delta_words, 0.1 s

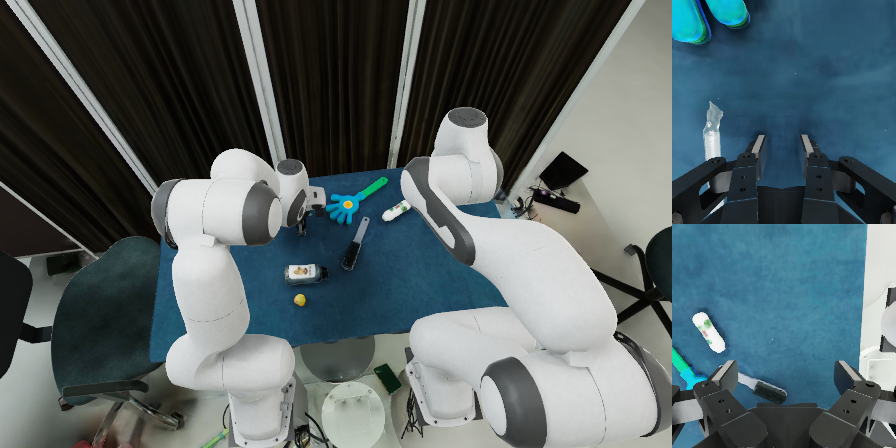R 236 845 528, 1 100 -1, 10 -1 -100, 85. L -137 1134 650, 0 100 0, 11 0 -99, 30. Camera 1155, -2 86 51, 100 2 0

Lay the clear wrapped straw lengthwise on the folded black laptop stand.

L left 3 up 20 away 1 tipaway 0 close 1
